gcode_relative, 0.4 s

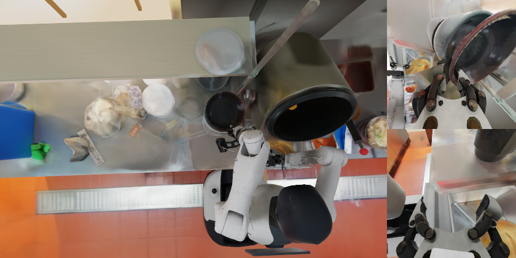R 262 -49 73, 12 94 -33, 99 -12 0, 121. L 441 204 498, 34 22 -91, 83 38 40, 4. Camera 367 400 1579, 7 0 -100, -3 -100 0

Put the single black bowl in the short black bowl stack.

T2 G91 G1 X0.3 Y0.5 Z-11.3 A0.0 B0.0 C0.0 S0.0
